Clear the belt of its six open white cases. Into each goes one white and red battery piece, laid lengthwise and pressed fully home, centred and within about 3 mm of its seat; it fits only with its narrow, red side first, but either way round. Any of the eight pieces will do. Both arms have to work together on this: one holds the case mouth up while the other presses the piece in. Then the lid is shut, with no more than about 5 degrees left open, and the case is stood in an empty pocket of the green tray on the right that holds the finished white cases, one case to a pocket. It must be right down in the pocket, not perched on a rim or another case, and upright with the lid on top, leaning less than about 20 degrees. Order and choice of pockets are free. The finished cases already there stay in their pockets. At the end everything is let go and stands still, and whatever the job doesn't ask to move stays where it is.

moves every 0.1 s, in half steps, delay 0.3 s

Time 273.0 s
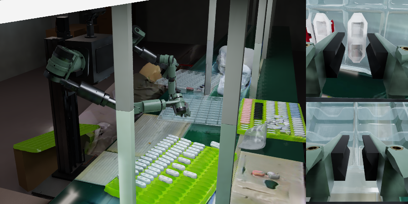C520 R548705745519564574597500475014e463655647 L533705794506597524475524406025e536647846

R499454443
R481464410
R459480383499502503500 Le489516498
R445494366493514514500e465542403 Le487518499
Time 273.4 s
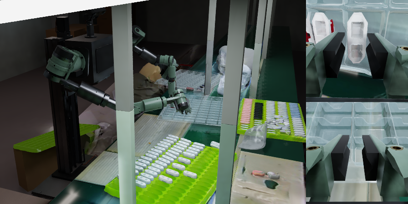C520 R548696738519564575597500475014e462657640 L533705794506597524475524406025e535648846

R436500360486522526500e467532407
R434504357481532537500
R434506354477544544500
R437504362474548544500
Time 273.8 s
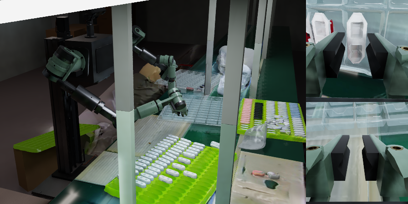C520 R539692715519568571595507468014e458663625 L533705794506597524475524406025e534650846

R440504369472550540500
R438502366470554539540 Le489516498
R436500360469558537540 Le486518497
R437500357468562531540e493500478
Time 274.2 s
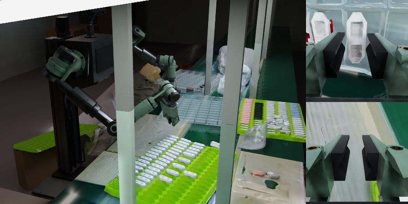C520 R523694681513586549568528432014e455665611 L533705794506597524475524406025e534650845

R434502357466564528531e490502481
R436502367467562522519
R442500376468558517510
R458500408476542511500
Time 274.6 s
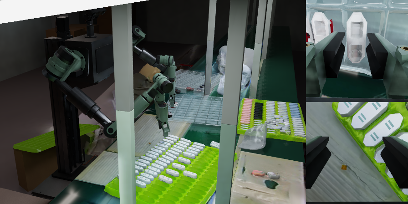C520 R508694650506598521520519404065e454664605 L533705794506597524475524406025e533652845

R470500436483530507500 Le489514498
R485500467492516503500 Le489514498
R497500492
hold
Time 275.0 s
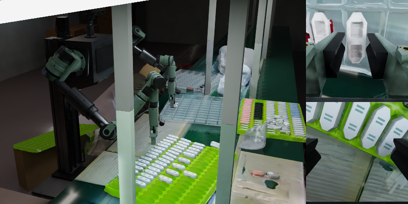C520 R499694629501600501484501401073e453664601 L533705794506597524475524406025e533652845

hold
hold
L499500498
hold
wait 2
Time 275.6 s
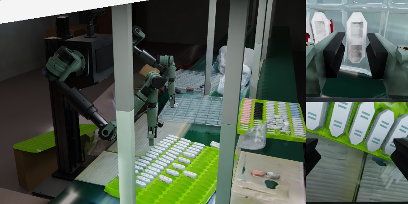C520 R498694628501600500483500402073e452664600 L533705794506597524475524406025e532654844

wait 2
L500502500
L501504502
L501504502
L500506500
L500504500
Le494508502
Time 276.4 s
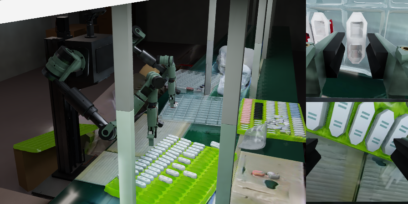C520 R498694628501600500483500402073e452664600 L533705794506597524475525406025e531654844

Le493508500
hold
hold
hold
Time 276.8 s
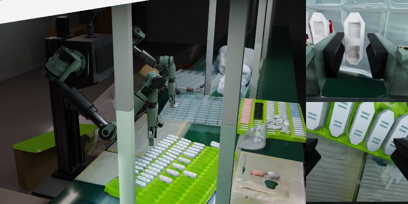C520 R498694628501600500483500402073e452664600 L533706794506597524475524406025e531655844

L500500500499502498495
L500500500499502498495
L500502500500500500495
L502500499498500501493
L502500499498500501495
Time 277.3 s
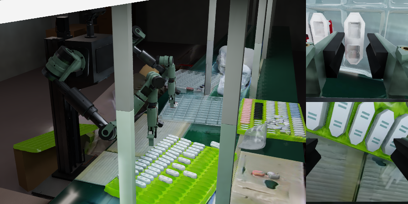C520 R498694628501600500483500402073e452664600 L533706795507597523475524406023e530655844

L499502498500500500494
L499500498500500500506
hold
hold
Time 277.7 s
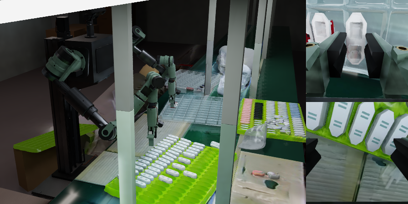C520 R498694628501600500483500402073e452664600 L533706795506597523475524406020e531655845

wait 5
L501496497
L499492496
L499486498
L500480500
L500488500
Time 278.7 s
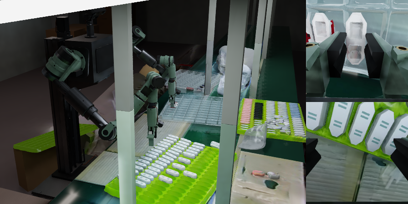C520 R498694628501600500483500402073e452664600 L533705794506597523475524406020e531655844

hold
hold
hold
L501484497
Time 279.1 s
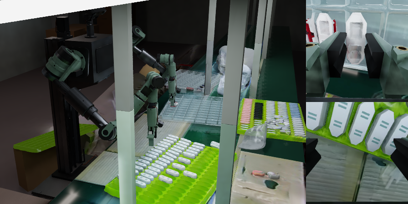C520 R498694628501600500483500402073e452664600 L533703794506597523475524406020e532654843

L501470497
L489472454498508501500
L476480410499514503500
L470490383498528508500
L468498368494540513500e520484389
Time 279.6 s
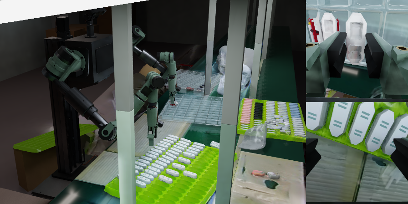C520 R498694628501600500483500402073e452664600 L532698791506597523473524407020e534653836

L464500356493552514500e515476389
L462500352491562516500
L463502357491560516500
L465502365492556513500
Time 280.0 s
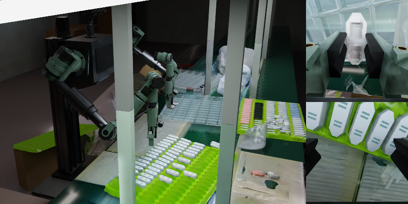C520 R498694628501600500483500402073e452664600 L526697767504598520450519415020e537652815

L467500366492556513500
L465498365491556511500
L462498360489558512500
L461498353488562511500
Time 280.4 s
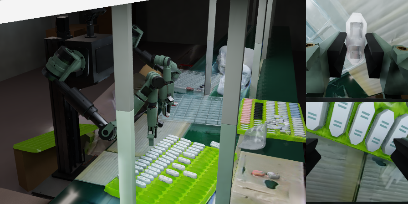C520 R498694628501600500483500402073e452664600 L519698737500599513416507447020e537646793

L463500357488556508500
L464500363488550508500
L467506381492540506500
L470514393493530504500
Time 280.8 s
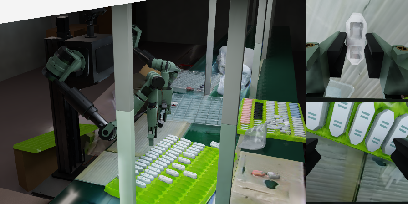C520 R498694628501600500483500402073e452664600 L511699706495600506401496490020e532638772

L482520440497516502500e478468459
L495520484e503482493
L502512499
hold
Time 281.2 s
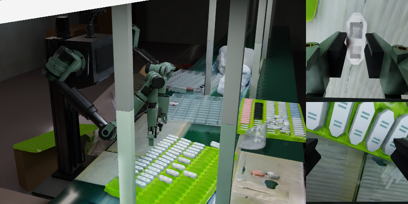C520 R498694628501600500483500402073e452664600 L503702681492600502402491519020e524630756

hold
hold
L501506502497498492500
L503514501497496485500
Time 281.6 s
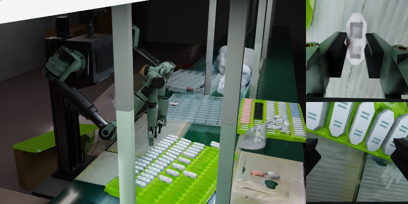C520 R498694628501600500483500402073e452664600 L504703681492600502402492519020e523628755

L503514501499498488500
L500510500e507486500
L500506500500500500516e510484501
L503500501500500500516
L500500500500500500512
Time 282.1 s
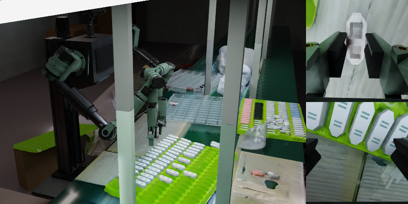C520 R498694628501600500483500402073e452664600 L504706681499600501402499517020e523629755

hold
hold
hold
hold
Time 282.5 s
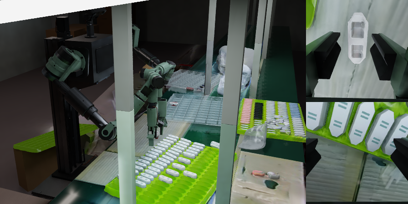C520 R498694628501600500483500402073e452664600 L504706681499600501402499517035e524627755

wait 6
L500488500500500500510
L500478500500502500510
L527462494492492496491
R501500502 L552450492483480489491
R505502533 L598468488472462483491e560488561
R506502560e520494530 L635488483460450479491e562508583
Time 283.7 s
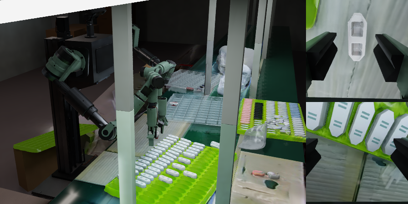C520 R498694628501600500483500402073e452664600 L505703681500600500401500516041e526626756

R511500603e531492561 L649496483453448480491
R513500633 L650500484451446484491
R516502643500496500500 L650502484447448489491
R516502643 L650502484442452493495
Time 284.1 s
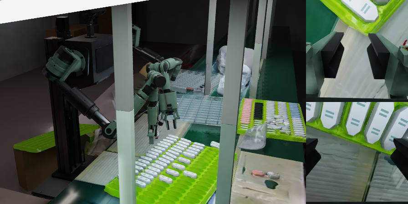C520 R499695640500600500482500402073e455663608 L532696677519595474403513477019e537628772

R515514639 L636514484447458497492
R514526630 L624524485453464498495
R507526579 L573522487473480499495
R502522532 L527518494493494500495
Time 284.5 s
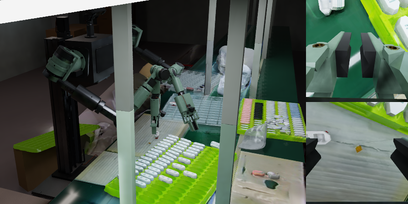C520 R503696671500600500483500401073e460661627 L563697672539576448420500440010e540640790

R501512509 L507506493
Le493510500
Le494508502
hold
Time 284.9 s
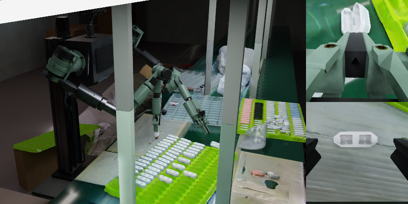C520 R504700681501600500484500401073e460661637 L573700670544569443426492433000e537648796

L500500500500500500506
hold
R500512500 L515500483
R499526498 L529502468
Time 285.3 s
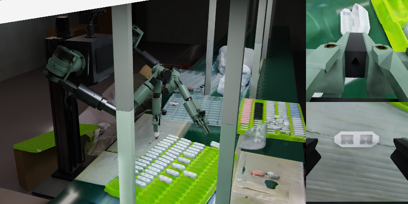C520 R504700681501600500484500401073e460661637 L573700670544569443426492433000e536648794

R499532498 L545502449
R499532498 L556504436
R499524498501500502495 L560500431
R500516500501500502495 L559500430
R500506500500500500495 L548506439
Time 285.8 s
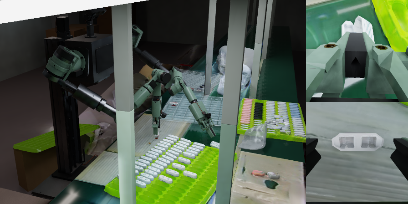C520 R504706682501600500484500401073e458663636 L584702660545569443426492433000e535644785

R500500500500500500491 L539512450
R500500500500500500491e509494489 L518524473
R500500500500500500491e508494487 L501532490
R500500500500498500491 L495528503499500503500
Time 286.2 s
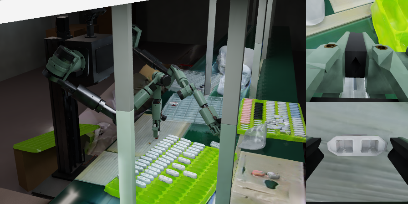C520 R504708682500600501483501401068e457664636 L594703649545569443426493433000e532638771

R500500500500500500491 L491520508502500503500
R500500500500500500491 L486510514506500506500
R500500500500500500491 L479504519508500509500
R500500500500500500495 L474502527511500512500
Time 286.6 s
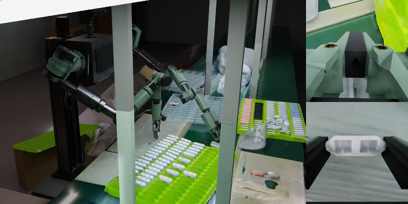C520 R504709681500600500484500401055e458664634 L595709648544570443426492433000e528637767

R500500500500500500495 L471500532513500516500
R500500500500500500495 L470500534513502520500e523468506
R500500500500500500506 L468502538514504524500e521466503
L468500538514502524500
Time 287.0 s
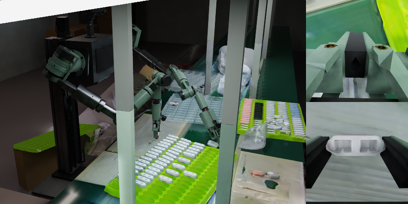C520 R504709681500600500484500401055e458664634 L590710652538577448427491432000e530636768

Re508494490 L464500536514502524500
Re508494490 L465500538517500518500
L465498538519496511500
L465500538521496506500
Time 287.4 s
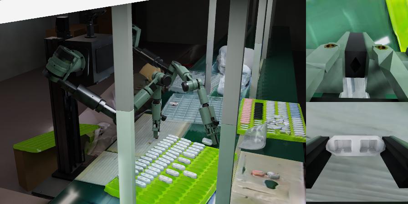C520 R503709681500600500484500401055e458664634 L583711660523587457427485433000e534630768

L465500538519496504500
L465500538521498503500
L467500537523496502500
L478492524517496501500
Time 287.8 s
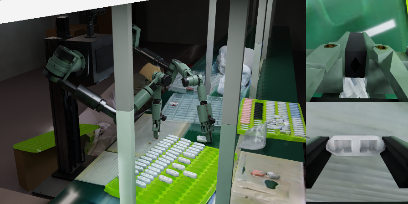C520 R504708681500600500484500401055e458663633 L574711670516595472431491429000e534626765

L486482512510500501500
L491464508506504501540
L493450504503508501540
L488454508506544498540e524466515
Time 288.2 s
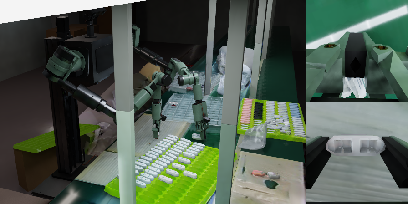C520 R504709681500600500484500401055e459663633 L569710675515598484432499427000e533624763

L482466512509578499540e524468518
L482480517509588499534
L479492516509594499522
L478498517507596500508
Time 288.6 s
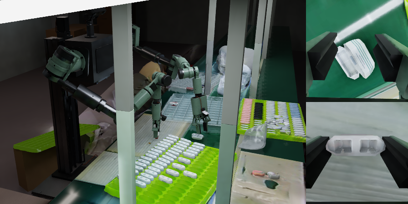C520 R504709681500600500484500401055e459663633 L566700678511598486411503454053e536618764

L477498515504596499500
L478504514502592499500
L480508513500588500500
L487516509500552500500
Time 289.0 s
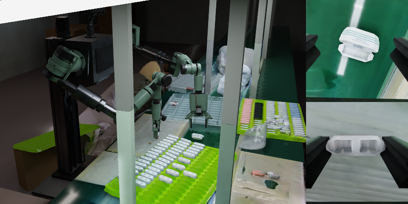C520 R504709681500600500484500401055e459663633 L561699681501599486405505529074e539616766

L494522502501518502500
L497514499500508500500
Re506496494 L497504499
Re506496494
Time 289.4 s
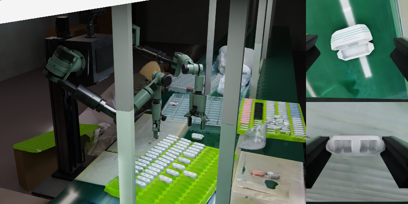C520 R504709681500600500484500401055e459663633 L559702683495599488426505567074e539616767

hold
hold
hold
R500490500 L504492499501484504500
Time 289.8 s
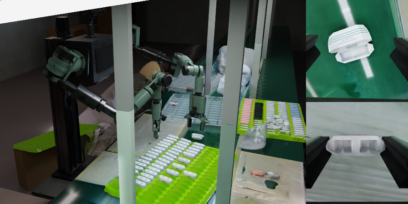C520 R504709681500600500484500401055e459663632 L558703683495599488426505567074e539617767

R500480500 L511482498500468507500
R500462493499504498500 L514490496498458508500
R501446487499508498500 L516502495497452509500
R503456457500524500500 L509508496499470506500
R504470430500540500500 L502512499499492503500
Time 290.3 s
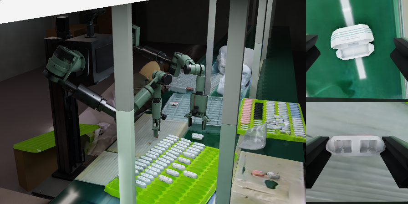C520 R504706681500600500483500401055e460662632 L560701683494599487416502554074e539616767

R505480420500544500500 L499506498
R505486420500542500500
R504490440498532501500
R502494460500522500500
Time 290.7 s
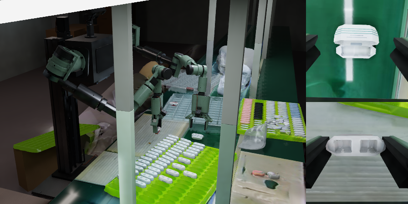C520 R505696669501600500458501409055e462660628 L562703683493599485407499537074e539617767

R502496482500510500500
R499500496
hold
hold
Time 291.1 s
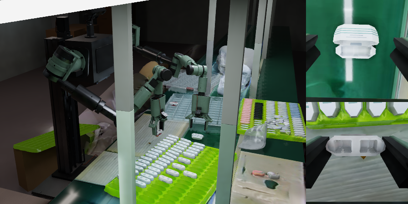C520 R505695659501600500443500418055e461661623 L562703683493599484407499537074e539617767

hold
L498516497
L496532493501498497500
L494542492
L497546492
L496536493
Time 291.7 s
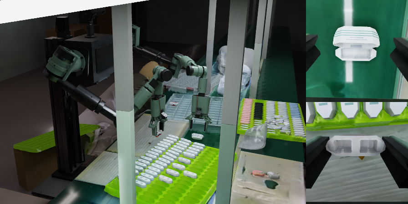C520 R505695659500600500443500418055e461661622 L561706682494599484407500536074e537619766

L495526496
L499512498500500500495
L500502500500500500495
L500500500500500500495
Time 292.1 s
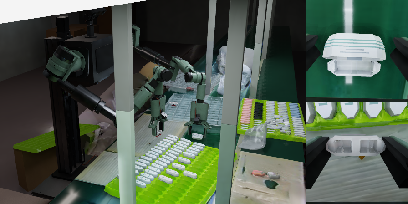C520 R505695659500600500443500418055e461661622 L560713680494599484407500536074e535622764

L500500500500500500491
L500500500500500500491
L500500500500500500491
L500500500500500500491
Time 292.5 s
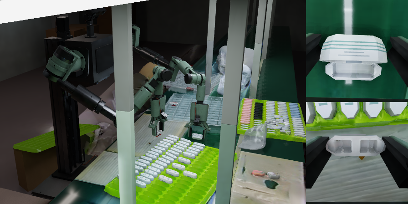C520 R505695659500600500443500418055e461661622 L560714680494599484407500536067e534622763

L500500500500500500495
L500500500500500500495
L500500500500500500495
L500500500500500500506
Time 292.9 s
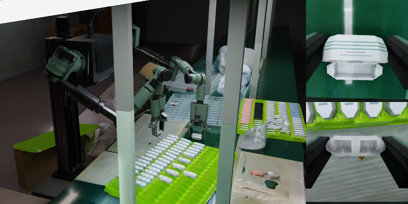C520 R505695659500600500443500418055e461661622 L560714680494599484407500536063e534622763

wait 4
L500494500
L500488500
L498468501499504498500
L496450501498508497500
L481454508495532477500
L466462513491556461500
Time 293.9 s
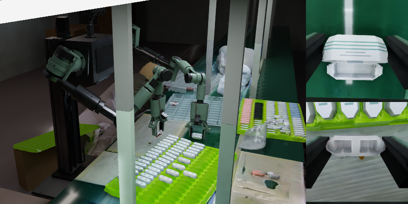C520 R505695659500600500443500418055e461661622 L560711680494599484407501538063e536621766

L461476521492568452500
L454484518494572447500
L454494518500572445500
L453498516505570442500
